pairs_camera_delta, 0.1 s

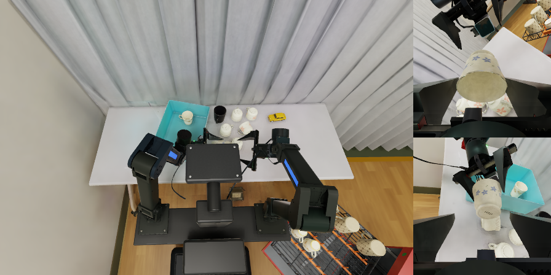R 142 53 834, -81 1 59, 14 -97 20, 82. L 65 41 881, 98 -2 22, -6 94 34, 65. Camera 993, 0 -47 -88

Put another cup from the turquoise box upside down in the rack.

R: position x=+1 y=-9 z=-1 rotation rx=+2.9 ry=+0.8 rz=-0.4 grip=+1 | L: position x=+1 y=-1 z=-5 rotation rx=+1.0 ry=+0.8 rz=+0.2 grip=-41
